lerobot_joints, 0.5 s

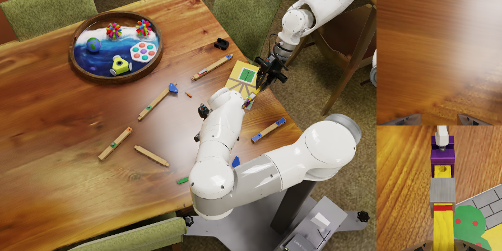R joints 42 -52 -71 -115 76 7 27, 348 -87 108, 2 46 -89, 100 -6 -1, 12. L joints -4 -22 23 -126 -138 32 58, 356 199 75, 25 -4 -97, -16 -99 0, 22. Camera -33 693 1204, 36 -36 -86, -71 -70 0
{"right_j1.pos": 42.4, "right_j2.pos": -52.3, "right_j3.pos": -71.2, "right_j4.pos": -114.7, "right_j5.pos": 75.8, "right_j6.pos": 7.0, "right_j7.pos": 26.8, "right_grip.pos": 15, "left_j1.pos": -3.8, "left_j2.pos": -21.7, "left_j3.pos": 23.2, "left_j4.pos": -126.1, "left_j5.pos": -138.1, "left_j6.pos": 32.2, "left_j7.pos": 57.7, "left_grip.pos": 28}

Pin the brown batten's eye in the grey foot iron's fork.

{"right_j1.pos": 41.9, "right_j2.pos": -45.6, "right_j3.pos": -77.1, "right_j4.pos": -112.6, "right_j5.pos": 68.9, "right_j6.pos": -1.6, "right_j7.pos": 29.9, "right_grip.pos": 0, "left_j1.pos": -3.9, "left_j2.pos": -21.7, "left_j3.pos": 23.1, "left_j4.pos": -126.3, "left_j5.pos": -138.4, "left_j6.pos": 32.2, "left_j7.pos": 58.0, "left_grip.pos": 28}
